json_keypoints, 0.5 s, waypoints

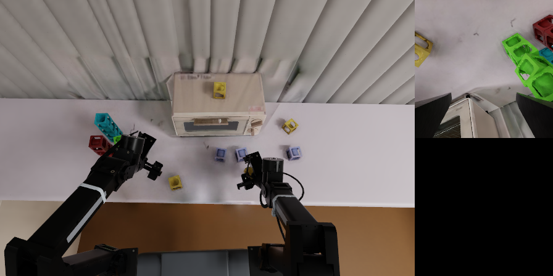R 298 -228 74, 48 16 -86, -31 95 0, 45. L 327 177 170, 43 0 -90, 44 87 21, 84. Camera 56 -47 960, 41 -1 -91, -1 -100 0
{"right": {"points": [240.1, -246.7, 177.7, 307.7, -258.6, 74.2, 287.5, -197.3, 74.0]}, "left": {"points": [275.8, 176.9, 278.8, 350.0, 222.5, 181.4, 304.7, 132.1, 159.5]}}

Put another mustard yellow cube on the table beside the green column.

{"right": {"points": [240.2, -246.7, 177.8, 304.6, -249.1, 74.1, 290.6, -206.8, 74.0]}, "left": {"points": [291.1, 121.2, 225.5, 350.3, 141.4, 110.7, 259.6, 91.6, 102.1]}}
